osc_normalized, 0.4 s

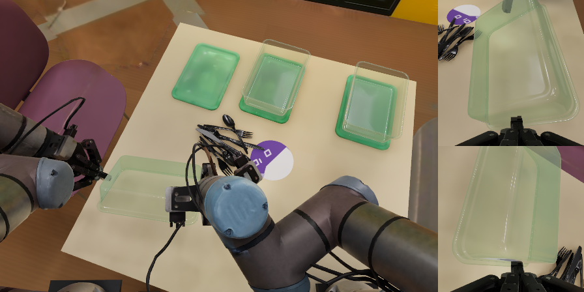R 259 25 110, 34 18 -92, 94 0 34, 0. L 300 263 96, -10 -50 -86, -97 25 -3, 0. Camera 67 -5 769, 42 -1 -91, -1 -100 0

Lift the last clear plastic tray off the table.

[0.055, -0.005, 0.003, 0.043, 0.393, 0.054, 1.00, -0.033, 0.004, -0.010, 0.035, 0.383, 0.052, 0.99]
